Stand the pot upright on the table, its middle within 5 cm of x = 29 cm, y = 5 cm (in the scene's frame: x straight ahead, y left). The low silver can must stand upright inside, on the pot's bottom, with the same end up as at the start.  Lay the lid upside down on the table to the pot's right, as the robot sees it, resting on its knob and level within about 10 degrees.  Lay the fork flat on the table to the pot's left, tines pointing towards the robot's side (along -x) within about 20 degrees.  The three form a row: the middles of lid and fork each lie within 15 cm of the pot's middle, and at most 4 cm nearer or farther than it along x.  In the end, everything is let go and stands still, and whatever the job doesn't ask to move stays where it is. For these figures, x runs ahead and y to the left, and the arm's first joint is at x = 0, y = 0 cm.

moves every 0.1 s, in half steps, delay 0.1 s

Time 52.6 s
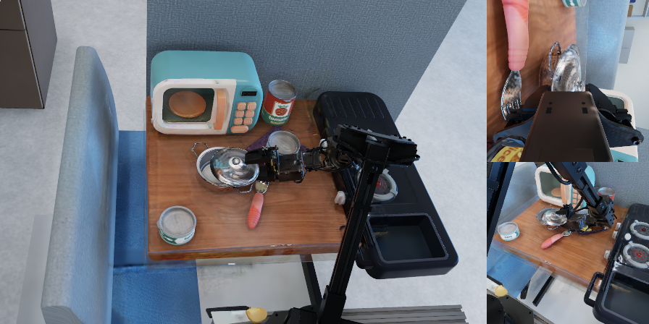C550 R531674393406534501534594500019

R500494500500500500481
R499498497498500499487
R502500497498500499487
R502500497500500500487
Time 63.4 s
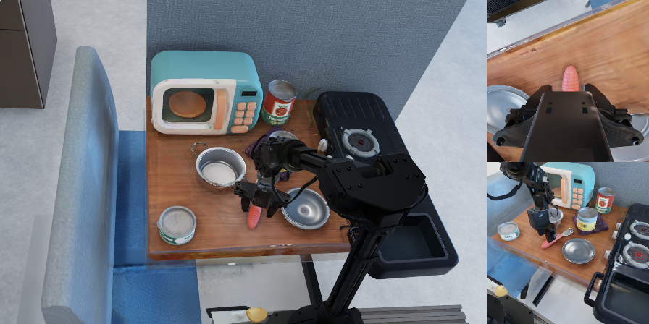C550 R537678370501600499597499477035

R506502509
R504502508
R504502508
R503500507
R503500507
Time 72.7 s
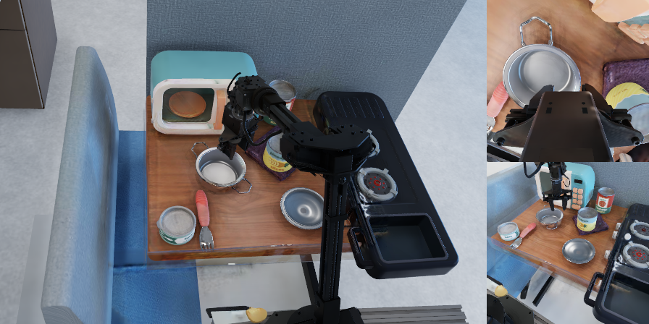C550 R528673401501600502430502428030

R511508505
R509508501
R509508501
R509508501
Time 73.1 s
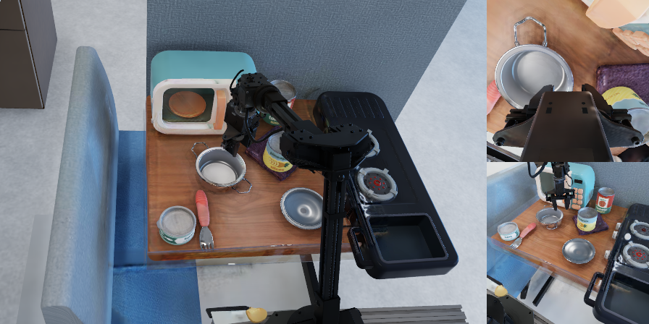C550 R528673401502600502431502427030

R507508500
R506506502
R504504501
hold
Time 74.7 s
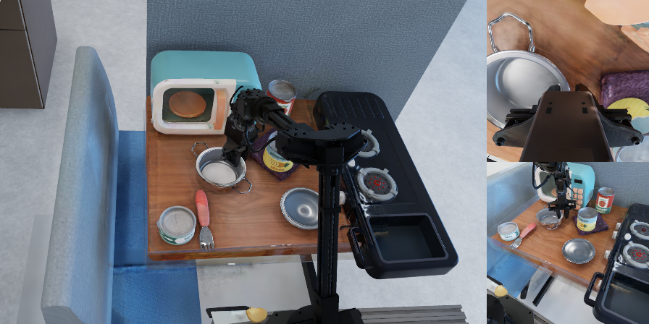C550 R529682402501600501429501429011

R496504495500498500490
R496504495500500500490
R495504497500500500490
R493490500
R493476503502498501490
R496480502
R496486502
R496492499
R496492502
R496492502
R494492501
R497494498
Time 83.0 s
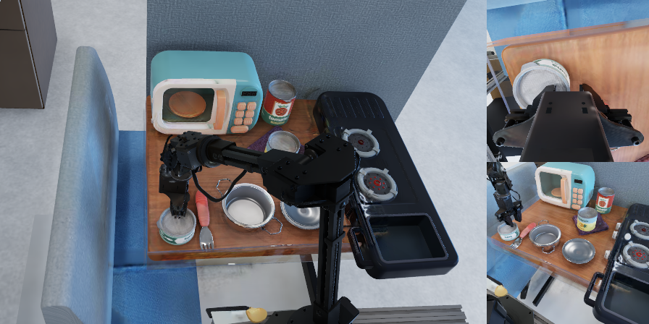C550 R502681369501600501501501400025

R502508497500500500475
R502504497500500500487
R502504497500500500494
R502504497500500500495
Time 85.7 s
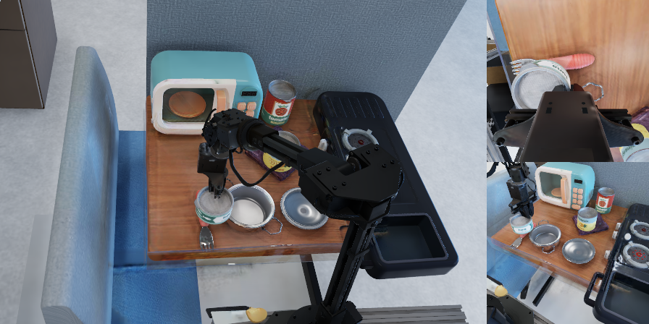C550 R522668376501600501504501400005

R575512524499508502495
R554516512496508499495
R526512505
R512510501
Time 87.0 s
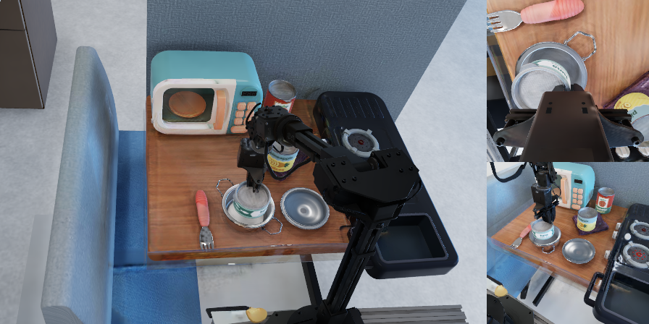C550 R534669379501600500501500400005

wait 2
R500516500
R500530500
R498542496
R493548496500498500495
R494538494
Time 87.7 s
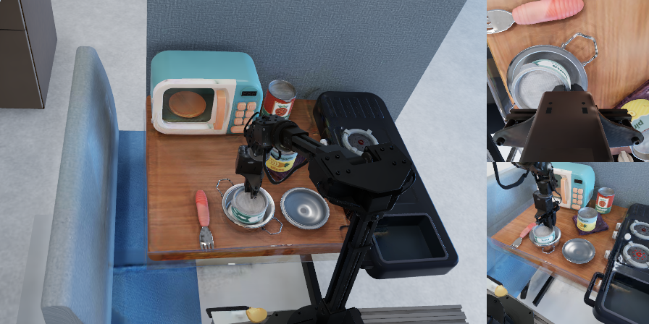C550 R534677379501600502501502400005

R496526495
R497508498500498500514
R495498497502498501505
R495494497
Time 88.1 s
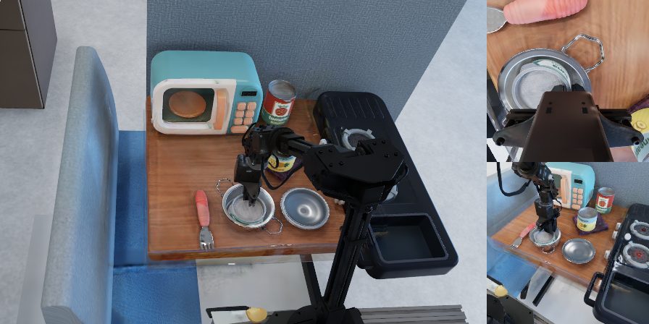C550 R534680379501600501501501400013

R497496498
R496498499
R496498499
R497498498
R496498499
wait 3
R499486502501498498500
R502470504501496496500
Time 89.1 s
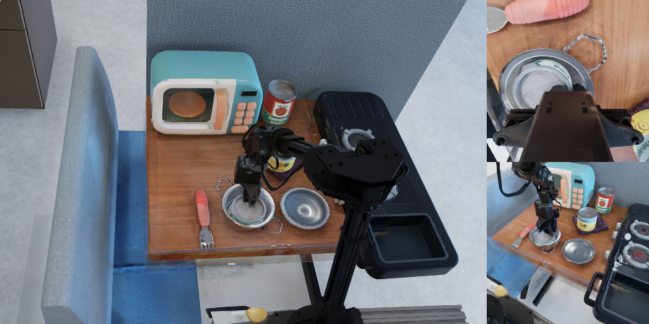C550 R534680379501600501501501400010

R504444505501500498514
R508424506502506501514
R505410511504504501529
R503408509506502499522
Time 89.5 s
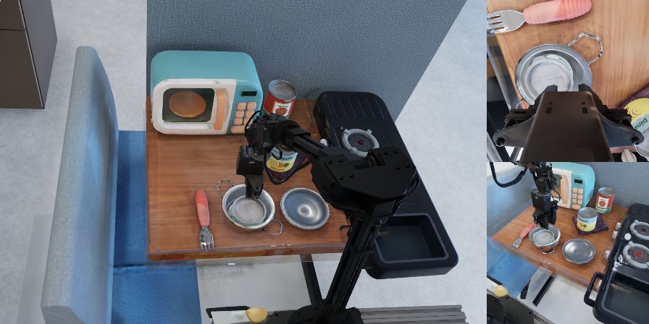C550 R534668377501600499502498400032

R504432508504502501519
R504454508503502499509
R506476506501502498505
R506488506
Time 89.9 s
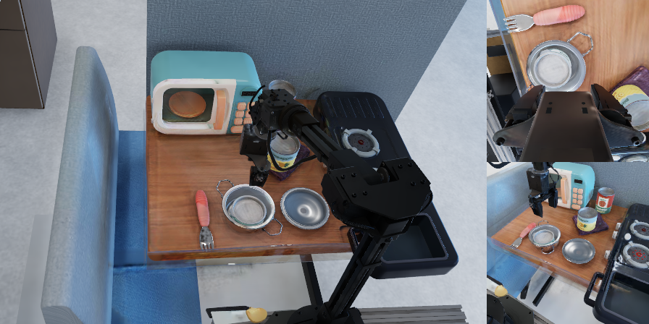C550 R533659378500600500502500400050

R507492504
R507494504
R507492504
R505494503
R503498502
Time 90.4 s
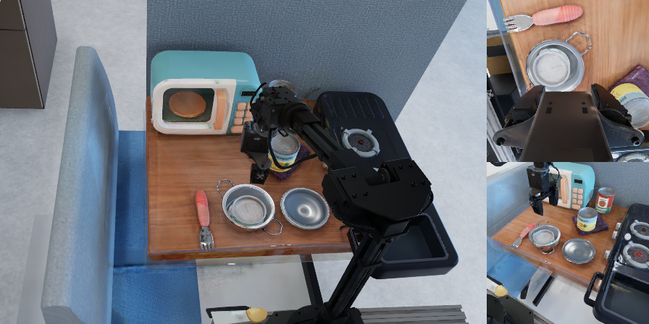C550 R534658378500600500501500400050

hold
hold
hold
hold
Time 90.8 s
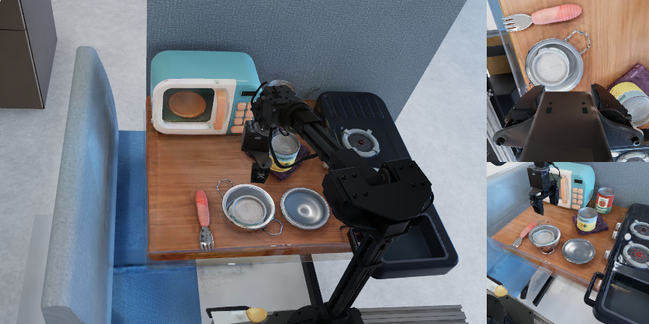C550 R534658378500600500501500400050

hold
hold
hold
hold
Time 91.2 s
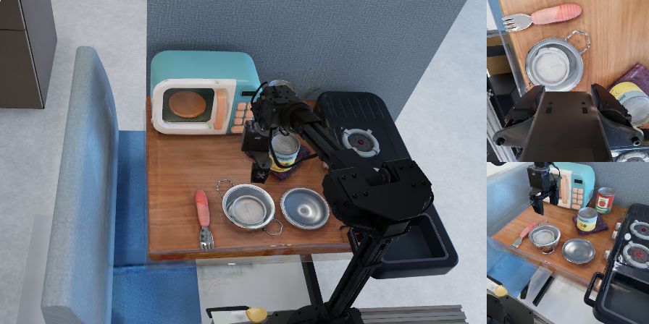C550 R534658378501600500501500400050

hold
hold
hold
hold
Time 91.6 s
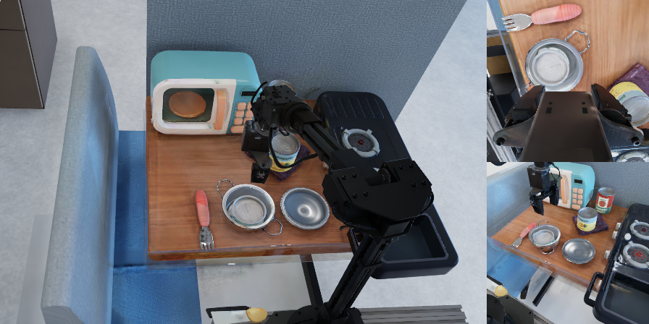C550 R534658378501600500501500400050

done
